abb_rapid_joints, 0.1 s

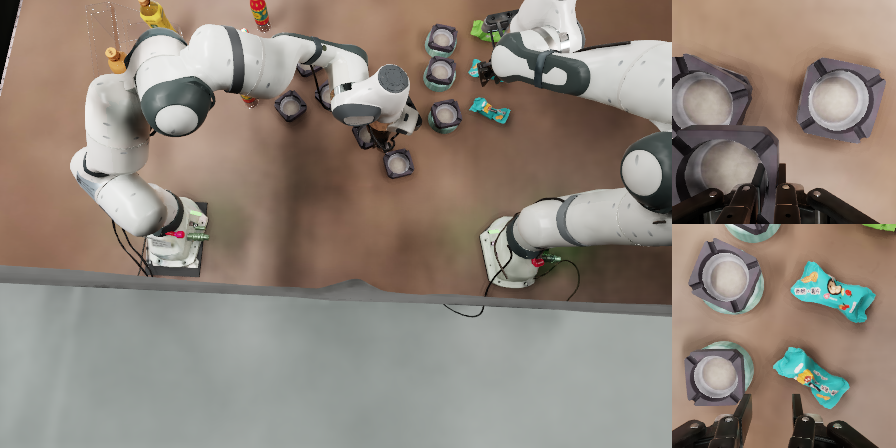R joints 15 -10 2 -144 -1 135 1, 432 -400 182, 0 0 -100, 25 -97 0, 36. L joints -41 35 -31 -100 22 128 -20, 254 -79 98, -2 1 -100, -87 -50 1, 12. Camera -202 12 1210, 18 1 -98, 6 -100 0
T_ROB_R: MoveAbsJ [14.5,-10.0,1.5,-144.2,-0.8,135.0,0.8], vmax, fine, tool0;
T_ROB_R: g_MoveTo 35.5;
T_ROB_L: MoveAbsJ [-40.6,35.4,-31.1,-100.4,22.4,128.3,-20.3], vmax, fine, tool0;
T_ROB_L: g_MoveTo 11.8;

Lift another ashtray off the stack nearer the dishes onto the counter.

T_ROB_R: g_MoveTo 34.9;
T_ROB_L: MoveAbsJ [-42.2,29.8,-31.8,-114.4,23.9,138.1,-29.1], vmax, fine, tool0;
T_ROB_L: g_MoveTo 0.0;
